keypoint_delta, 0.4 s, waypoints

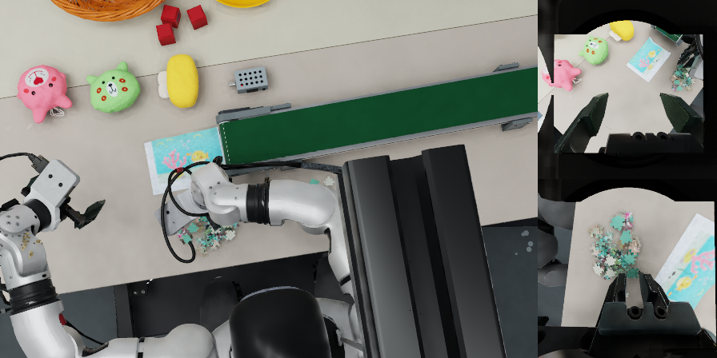R -106 1205 140, -5 100 -7, -53 4 85, 17. L -306 1085 157, 41 77 49, 77 -1 -64, 76. Camera 1240, 0 99 16, 100 0 0

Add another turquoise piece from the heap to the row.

R656497530504502513509501505 L500500500497500503503500497
